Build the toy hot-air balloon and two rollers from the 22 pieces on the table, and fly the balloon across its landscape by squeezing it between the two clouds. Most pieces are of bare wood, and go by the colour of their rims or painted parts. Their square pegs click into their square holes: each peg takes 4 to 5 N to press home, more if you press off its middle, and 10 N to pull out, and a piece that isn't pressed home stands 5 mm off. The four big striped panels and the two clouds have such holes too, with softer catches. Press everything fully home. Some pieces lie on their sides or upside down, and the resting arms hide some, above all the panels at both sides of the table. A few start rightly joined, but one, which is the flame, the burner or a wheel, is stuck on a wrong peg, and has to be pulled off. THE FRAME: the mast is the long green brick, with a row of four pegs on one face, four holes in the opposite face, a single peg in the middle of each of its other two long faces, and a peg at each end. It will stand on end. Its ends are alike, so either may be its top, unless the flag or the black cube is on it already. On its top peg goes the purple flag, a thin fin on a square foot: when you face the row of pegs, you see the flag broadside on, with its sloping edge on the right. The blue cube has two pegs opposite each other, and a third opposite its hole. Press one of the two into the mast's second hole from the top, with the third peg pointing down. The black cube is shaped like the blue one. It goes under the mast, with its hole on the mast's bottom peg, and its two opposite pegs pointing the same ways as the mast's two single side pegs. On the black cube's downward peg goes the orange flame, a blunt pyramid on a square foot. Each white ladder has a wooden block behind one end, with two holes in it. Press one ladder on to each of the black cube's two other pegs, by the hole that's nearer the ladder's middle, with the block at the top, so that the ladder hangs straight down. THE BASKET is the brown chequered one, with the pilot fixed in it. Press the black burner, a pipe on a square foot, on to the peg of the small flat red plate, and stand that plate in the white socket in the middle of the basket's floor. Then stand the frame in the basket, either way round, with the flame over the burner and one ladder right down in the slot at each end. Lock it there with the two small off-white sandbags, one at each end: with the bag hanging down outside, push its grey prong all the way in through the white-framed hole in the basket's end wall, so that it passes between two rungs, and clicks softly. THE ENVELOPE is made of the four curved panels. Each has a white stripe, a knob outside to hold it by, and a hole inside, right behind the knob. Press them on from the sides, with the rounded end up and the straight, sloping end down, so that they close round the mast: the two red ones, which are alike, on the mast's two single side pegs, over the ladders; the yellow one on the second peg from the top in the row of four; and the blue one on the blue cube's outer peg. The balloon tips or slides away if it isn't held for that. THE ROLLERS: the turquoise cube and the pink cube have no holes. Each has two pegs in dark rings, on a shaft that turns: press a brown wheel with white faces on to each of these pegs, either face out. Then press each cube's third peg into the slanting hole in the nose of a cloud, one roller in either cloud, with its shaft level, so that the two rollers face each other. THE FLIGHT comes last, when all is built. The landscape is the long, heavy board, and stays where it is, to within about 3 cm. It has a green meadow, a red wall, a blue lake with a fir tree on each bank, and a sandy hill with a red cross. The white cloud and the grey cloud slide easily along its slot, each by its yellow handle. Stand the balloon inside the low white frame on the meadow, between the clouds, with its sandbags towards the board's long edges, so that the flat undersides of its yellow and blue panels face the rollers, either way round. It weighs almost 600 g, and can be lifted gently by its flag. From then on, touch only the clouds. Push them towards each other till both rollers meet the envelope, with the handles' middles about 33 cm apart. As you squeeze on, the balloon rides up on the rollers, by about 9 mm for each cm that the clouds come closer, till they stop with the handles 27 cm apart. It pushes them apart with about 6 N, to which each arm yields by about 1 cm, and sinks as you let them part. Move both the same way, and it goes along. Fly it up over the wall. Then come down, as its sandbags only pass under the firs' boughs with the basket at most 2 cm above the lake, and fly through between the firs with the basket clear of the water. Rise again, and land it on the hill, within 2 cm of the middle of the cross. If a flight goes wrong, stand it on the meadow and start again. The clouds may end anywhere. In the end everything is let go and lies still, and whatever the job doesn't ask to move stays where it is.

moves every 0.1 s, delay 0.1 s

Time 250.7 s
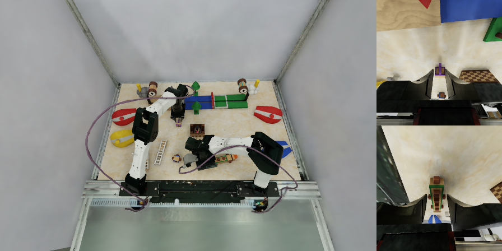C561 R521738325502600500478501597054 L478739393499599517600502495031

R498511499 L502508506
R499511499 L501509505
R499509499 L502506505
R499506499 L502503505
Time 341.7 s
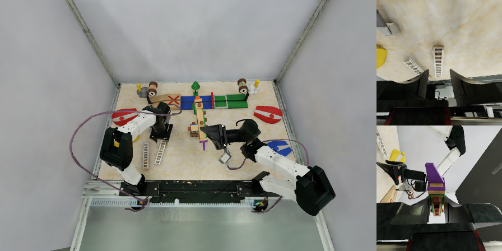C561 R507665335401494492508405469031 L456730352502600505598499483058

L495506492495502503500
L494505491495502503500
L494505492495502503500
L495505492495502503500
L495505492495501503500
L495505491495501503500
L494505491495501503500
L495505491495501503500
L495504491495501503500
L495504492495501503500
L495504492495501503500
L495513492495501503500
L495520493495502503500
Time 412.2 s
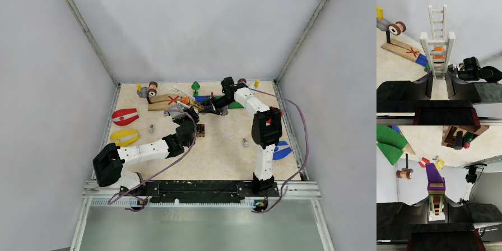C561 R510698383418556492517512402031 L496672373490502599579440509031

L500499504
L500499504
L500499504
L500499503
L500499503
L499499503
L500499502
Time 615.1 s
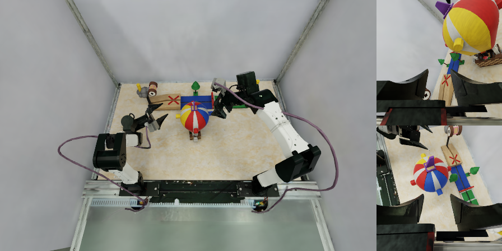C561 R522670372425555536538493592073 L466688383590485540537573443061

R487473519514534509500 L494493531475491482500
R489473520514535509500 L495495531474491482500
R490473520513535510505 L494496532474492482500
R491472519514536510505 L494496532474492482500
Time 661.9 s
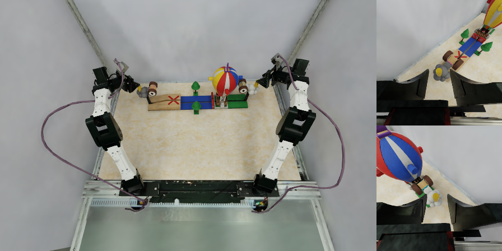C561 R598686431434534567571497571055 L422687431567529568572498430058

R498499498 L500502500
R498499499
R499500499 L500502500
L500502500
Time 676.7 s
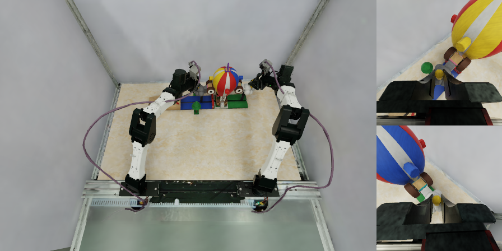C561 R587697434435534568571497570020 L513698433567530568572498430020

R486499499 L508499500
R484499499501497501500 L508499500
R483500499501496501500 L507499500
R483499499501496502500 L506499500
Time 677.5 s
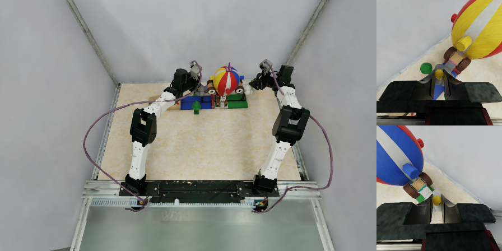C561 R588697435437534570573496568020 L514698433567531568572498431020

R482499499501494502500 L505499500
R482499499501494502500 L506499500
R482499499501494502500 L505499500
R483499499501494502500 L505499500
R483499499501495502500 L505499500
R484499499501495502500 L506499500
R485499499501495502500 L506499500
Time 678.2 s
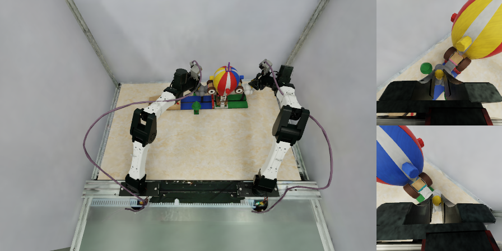C561 R588697435437534570573496568020 L514698433567531568572498431020

R485499499501495502500 L505499500
R486499499501495502500 L505499500
R486499499501495501500 L505499500
R485499499501495502500 L505499500
R485499499501495502500 L505499500
R485499499501495502500 L505499500
R485499499501495502500 L505499500
R485499499501495502500 L505499500
R486499499501495501500 L505499500
R488499499501495501500 L505499500
R491500499501495501500 L505499500
R487499499501495501500 L507499500
R483499499501495502500 L508499500
R481499499501495502500 L509499500
R479499499501495502500 L510499500
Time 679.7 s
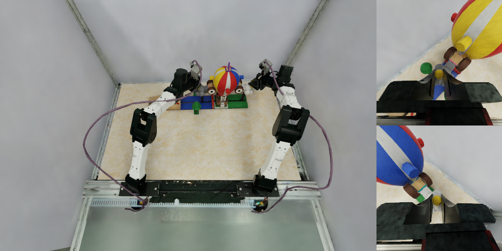C561 R587697435437534570573496568020 L514698433566531568572498431020

R477499499501495501500 L511499500
R479499499501496501500 L510499500
R481499499501496501500 L510499500
R483499499501497501500 L510499500
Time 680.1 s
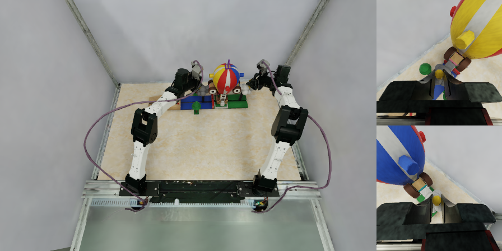C561 R583697435436534568572497569020 L516698433566531568572498431020

R484499499501497501500 L510499500
R484499499 L510499500
R484499499 L510499500
R484499499 L509499500
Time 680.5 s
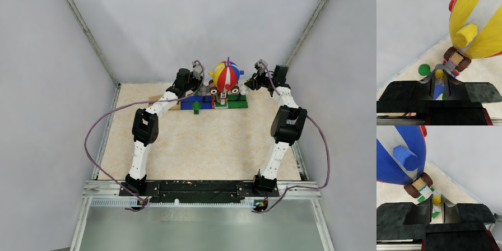C561 R581697435435534568572497570020 L518698433566531568572498431020

R484499499 L510499500
R484499499 L510499500
R489499499 L509499500
R492499499 L509499500
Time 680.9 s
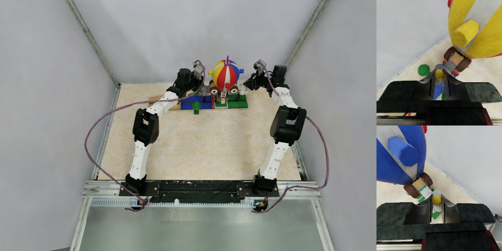C561 R580697435436534569572496569020 L518698434566532568572498431020

R495500499 L509499500502501498500
R498500499 L509499500502501498500
R499500499 L509499500502501498500
L509499500502501498500
L509499500502501498500
L509499500502501498500
L509499500502501498500
L509499500502501498500
L509499500502501498500
L509499500502501498500
L509499500502501498500
L509499500502501498500
L509499500502501498500
L509499500502501498500
L509499500502501498500
L509499500502501498500
R493499499500497501500 L509499500502501498500
R488499499500497501500 L508498500502501497500
R486499499500497501500 L505499500502501497500
R484499499500497501500 L502498501502501498500
R481499499500497501500 L499499501502501498500
R479499499500497501500 L496499501502501498500
R477499499500497501500 L493499501502501498500
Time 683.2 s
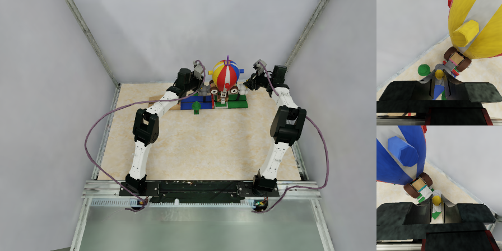C561 R580697435436534569573496569020 L518698434566532568573498431020

R474499499500496501500 L490499501502501498500
R472499498500495501500 L488499501502501498500
R471499498500495501500 L487499501502501498500
R471499498501495502500 L487499500503501498500
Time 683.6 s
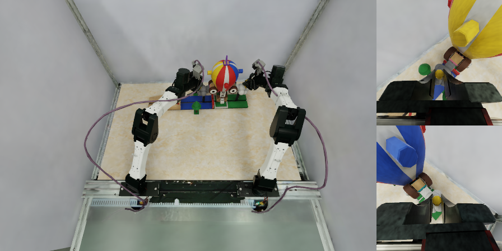C561 R578697435437534570573496568020 L516698434566532568572497431020

R472499497501495502500 L487499500503501498500
R472499497501495502500 L487499500503501499500
R472499497500495501500 L488499500
R473499497500495501500 L488499500
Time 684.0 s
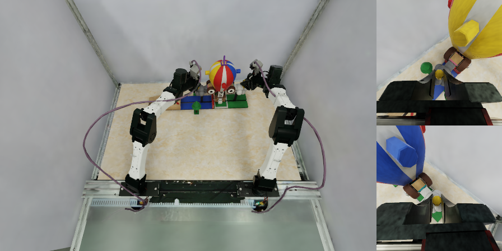C561 R575697435437534570573496568020 L513698434566531568572497431020

R472499497500495501500 L487499500
R472499497501495501500 L487499500
R472499497501495501500 L487499500
R473499497501495501500 L487499500
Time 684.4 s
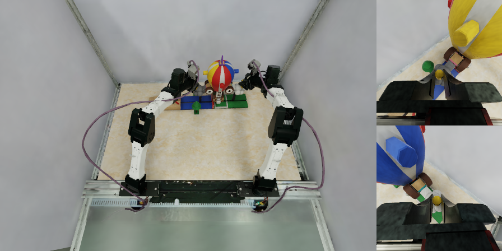C561 R572697435437534570573496568020 L510698434566531568572497431020

R473499497501495501500 L487499500
R473499497501495502500 L487499500
R473499497501495502500 L487499500
R473499497501495501500 L487499500
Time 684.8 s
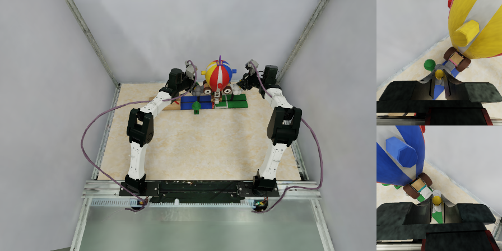C561 R569697435437534570573496568020 L507698434566531568572497431020

R473499497500495501500 L487499500
R473499497500495501500 L487499500
R474499497501495501500 L487499500
R474499497501495501500 L487499500503500499500
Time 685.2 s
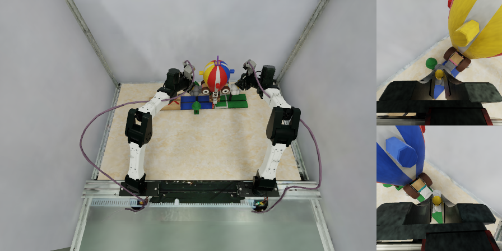C561 R567697435437534570573496568020 L505698434566531568572497431020

R474499497501495501500 L487499500
R474499497501495501500 L487499500
R474499497501495501500 L487499500
R474499497501495502500 L487499500
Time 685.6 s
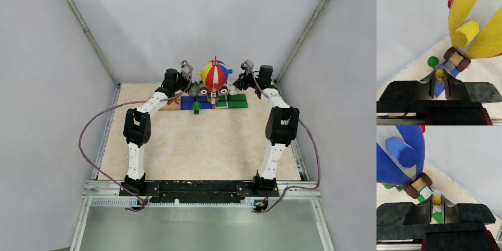C561 R564697435437534570573496568020 L502698434566531568572496431020

R474499497501495502500 L487499500
R475499497501495502500 L487499500
R475499497501495501500 L487499500
R475499497501495501500 L487499500
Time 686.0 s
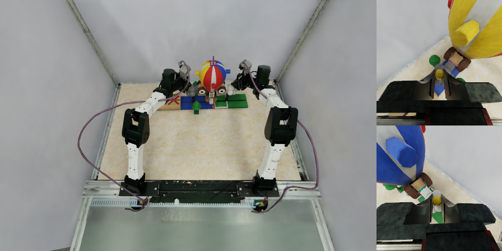C561 R561697435437534570573496568020 L499698434566531568572496431020

R475499497501495501500 L486499500
R475499497501495502500 L486499500
R475499497501495502500 L486500500
R475499497501495502500 L486499500
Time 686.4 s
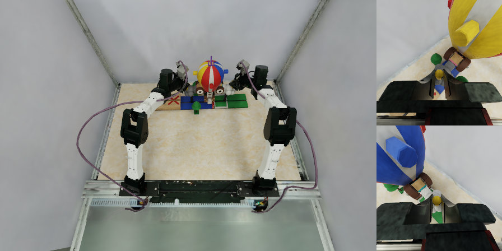C561 R558697435437535569573496568020 L496698434567531568572496431020

R475499497501496502500 L487499500
R481499498501496502500 L489500500
R487499498501496501500 L492499500
R492499498501496501500 L495499500
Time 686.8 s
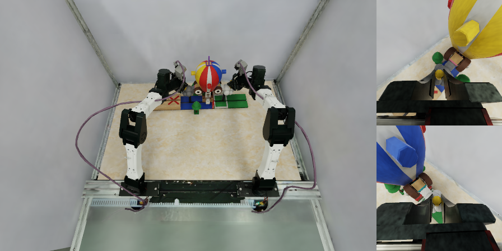C561 R556697435437534569573496568020 L494698434567531568572496431020

R496499498501496501500 L496499500
R497499498501496501500 L496499500
R497499498501496501500 L496500500
R497499498501496501500 L496499500
R497499498501496501500 L495499500
R497499498501496501500 L495499500
R497499498501496501500 L496499500
R497499498501496501500 L496499500
R497499498501496501500 L496499500
R497499498501496501500 L496499500
R497499498501496501500 L496499500
R497499498501496501500 L496499500
R497499498501496501500 L496499500
R497499498500497501500 L496499500
R497499499 L496499500
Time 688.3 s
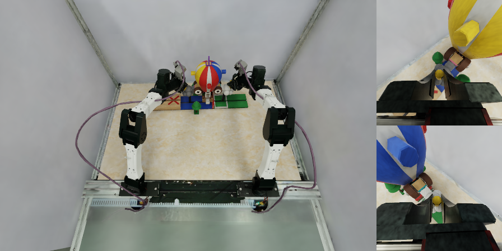C561 R556697435435534569572496570020 L494698434567531568572496431020

R497499499 L496499500
R497499499 L496499500
R497499499 L493499500
R496499499500497501500 L490499500
R496499499 L488499500
R496499499 L485499500
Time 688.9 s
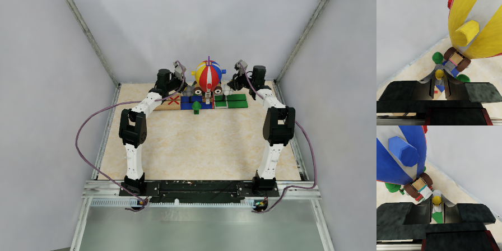C561 R556697435435533568571496570020 L494698434567530568572496430020

R495499499 L484499499
R495499499 L484499498
R496499499 L484499498
R497499499 L485499498
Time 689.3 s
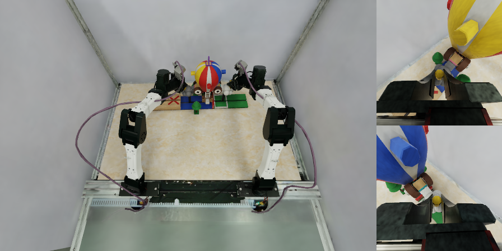C561 R555697435434533568570496571020 L493698434568529567571496430020

R497500499 L487499498
R497499499 L488499498
R497500500 L488499498
R497500499 L488499498
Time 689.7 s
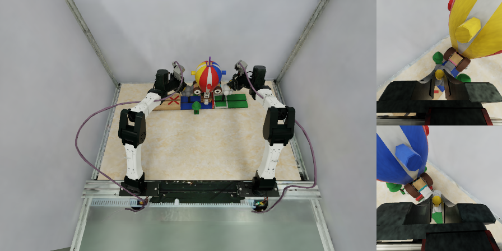C561 R555697435434533567570496571020 L493698434568529567571496430020

R497499499 L489499498
R498500500 L489499498
R498500499 L489499498
R498500500 L489499498
R498500500 L489499498
R498499500 L489499498
R498500500 L489499498
L489499498
L489499498
L489499498
R498500499 L486499499
R497499499 L483500500
R497499499 L482500500
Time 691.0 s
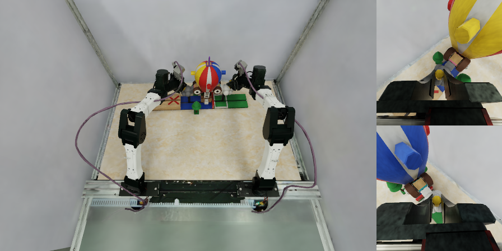C561 R555697435433532567570496572020 L493698434568529567571496430020

R496499499 L480500499
R496499499 L478500499
R496499499 L480500499
R496499499 L482500499
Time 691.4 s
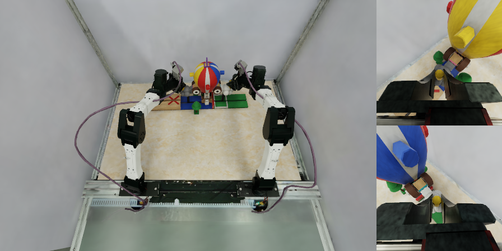C561 R555697435433532567570496572020 L490698434569529566570496429020

R496499499 L485500499
R496499499 L487500499
R496499499 L487500499
R496499499 L487500499
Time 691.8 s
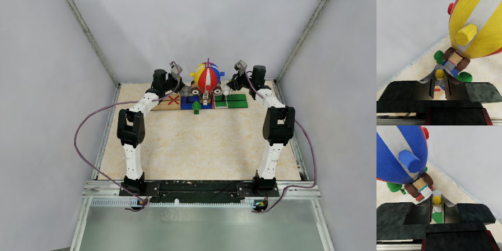C561 R555697435433532567570496572020 L490698434569529566570496429020

R496499499 L487500499
R496499499 L487500499
R496499499 L487500499
R496499499 L487500499
R496499499 L487499499
R496499499 L487500499
R496499499 L487500499
R496499499 L487500499
R496499499 L484500499
R495499499 L481500500
R495499499 L481500500
R495499499 L479500500
R495499499 L478500500
R495499500 L479500500501498502500
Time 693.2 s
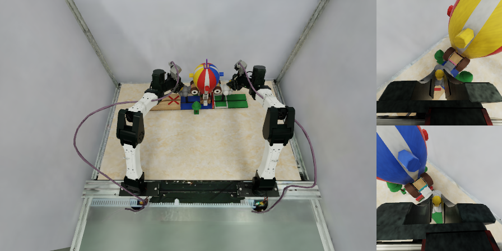C561 R555697435433532567570496572020 L488698434570529566569495428020

R495499499 L481500500501498502500
R496499499 L483500500501497502500
R497499499 L484500500501497502500
R497499500 L484500500501497502500
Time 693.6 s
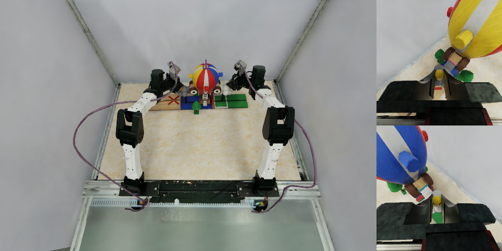C561 R554697435433532567569496572020 L487698434570528565569495428020

R497499500 L485500500501497502500
R497499500 L485500500501497502500
R497499500 L485500500501497502500
R497499499 L485500500501497502500
R497499500 L485500500501497502500
R498499500 L485500500501497502500
R498499500 L485500500501497502500
R498499500 L485500500501496502500
R498499500 L485500500501496502500
R497499500 L483500500501496502500
R496499500 L481500500501497502500
R496499500 L481500500501497502500
R496499500 L482500500501496502500
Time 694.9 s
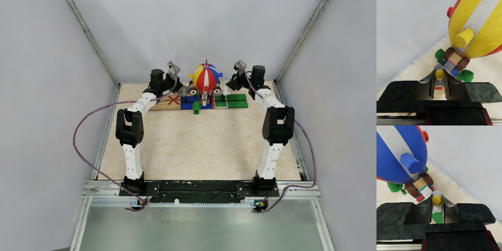C561 R554697435432532566569496572020 L487698434571528565569495427020

R497499500 L483500500501496502500
L484500500501496502500
L484500500501496502500
L484500500501496502500
L484500500501496502500
L484500500501496502500
L484500500501496502500
L484500500501496502500
L484500500501496502500
L484500500501496502500
L484500500501496502500
R498499500 L482500500501496502500
R496500500 L480500500501496502500
R497500500 L480499500501496502500
R497500500 L481500500501496502500
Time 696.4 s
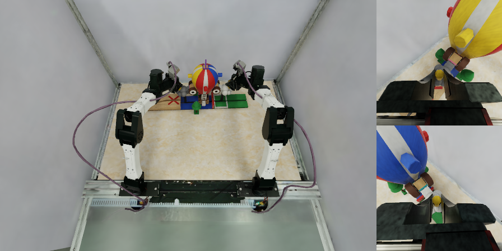C561 R553697435432532566569496572020 L486698434571528565569495427020

L482500500501496502500
L483500500501496502500
L483499500501496502500
L483499500501496502500
L483500500501496502500
L483500500501496502500
L483499500501496502500
L483499500501496502500
L483500500501496502500
L483500500501496502500
L483500500501496502500
R498499500 L481500500501496502500
R497499500 L480500500501496502500
R497499500 L480500500501496502500
R498499500 L481500500501496502500
L482500500501496502500
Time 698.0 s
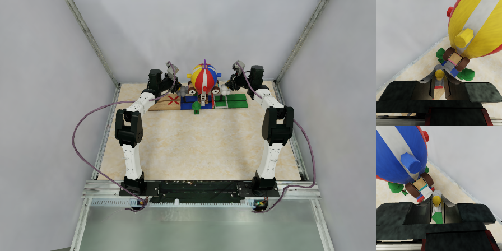C561 R552697435432532566569496573020 L485698434571528565569495427020

L483500500501496502500
L483500500501496502500
L483500500501496502500
L483500500501496502500
L483500500501496502500
L483500500501496502500
L483500500501496502500
L483500500501496502500
L483500500501496502500
L483500500501496502500
L481500500501496502500
L479500500501496502500
L480500500501496502500
L481500500501496502500
L482500500501496502500
